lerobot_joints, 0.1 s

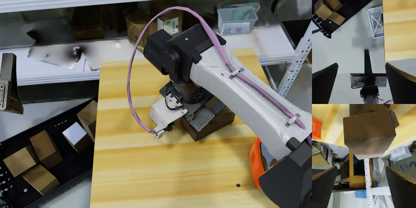R joints 41 131 138 -92 20 -90, 396 -84 283, 28 -21 -94, 75 65 8, 87. L joints 10 85 109 -87 5 9, 273 347 404, 47 -1 -88, 0 -100 1, 87. Camera -2 -3 794, 59 8 -81, 5 -100 -6
{"right_j1.pos": 41.0, "right_j2.pos": 131.2, "right_j3.pos": 137.8, "right_j4.pos": -92.2, "right_j5.pos": 19.8, "right_j6.pos": -89.7, "right_grip.pos": 100, "left_j1.pos": 10.0, "left_j2.pos": 84.8, "left_j3.pos": 109.2, "left_j4.pos": -87.0, "left_j5.pos": 5.2, "left_j6.pos": 8.6, "left_grip.pos": 100}

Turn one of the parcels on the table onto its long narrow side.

{"right_j1.pos": 42.6, "right_j2.pos": 133.0, "right_j3.pos": 140.4, "right_j4.pos": -92.7, "right_j5.pos": 21.5, "right_j6.pos": -92.4, "right_grip.pos": 100, "left_j1.pos": 10.0, "left_j2.pos": 84.8, "left_j3.pos": 109.2, "left_j4.pos": -87.0, "left_j5.pos": 5.2, "left_j6.pos": 8.6, "left_grip.pos": 100}
